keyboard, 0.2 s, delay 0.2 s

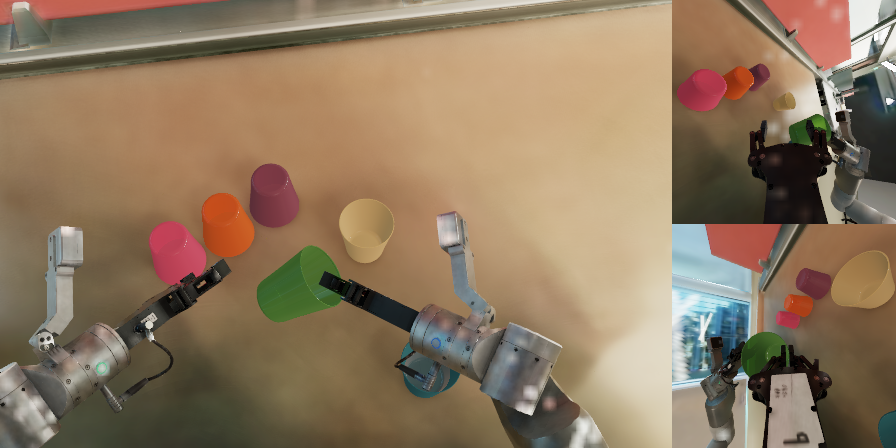R -5 801 312, -76 36 53, 48 87 10, 5. L -160 774 307, 57 40 72, 63 -77 -8, 69. Camera 974, 0 90 44, 100 0 0

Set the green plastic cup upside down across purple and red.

R> d14 r10 s17 k4 e3 j12 x5 L> d23 r13 s20 i3 e2 l13
